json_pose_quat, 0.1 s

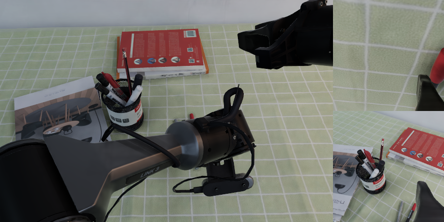R 328 -72 328, 68 55 -48, 59 -80 -9, 25. L 323 -28 39, 40 6 -92, -14 99 0, 22. Camera 21 32 558, 62 3 -78, 2 -100 -3
{"right": {"position": [0.328, -0.072, 0.328], "rotation": [0.197, -0.825, -0.245, -0.469], "gripper": 0.025}, "left": {"position": [0.323, -0.028, 0.039], "rotation": [0.204, -0.070, 0.976, 0.014], "gripper": 0.022}}

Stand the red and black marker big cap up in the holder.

{"right": {"rotation": [0.196, -0.826, -0.246, -0.469]}, "left": {"position": [0.324, -0.023, 0.037], "rotation": [0.208, -0.051, 0.977, 0.014]}}
